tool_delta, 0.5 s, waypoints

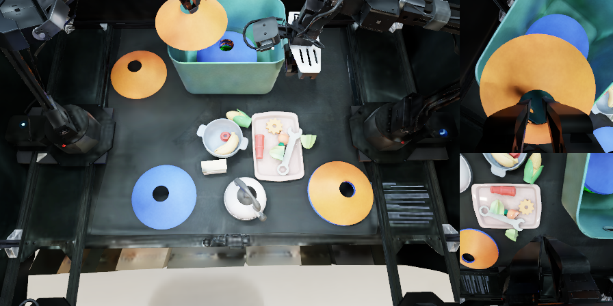R 146 569 389, -16 99 -1, -7 0 100, 0. L -95 543 556, 8 99 7, 58 1 -81, 12. Camera 814, 1 95 31, 100 -1 0

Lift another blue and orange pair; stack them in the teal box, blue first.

R457439498505500477500 L546533531499501511533
